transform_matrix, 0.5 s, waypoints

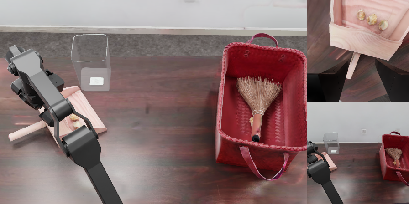R 436 153 111, 7 6 -100, -87 -48 -9, 51. Camera -287 37 1074, 55 -18 -81, -31 -95 0
matrix: 0.484 -0.872 0.070 0.436 -0.875 -0.480 0.065 0.153 -0.023 -0.092 -0.995 0.111; gripper: 0.051

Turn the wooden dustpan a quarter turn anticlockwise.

matrix: 0.166 -0.981 0.096 0.439 -0.986 -0.168 -0.014 0.193 0.030 -0.093 -0.995 0.078; gripper: 0.052
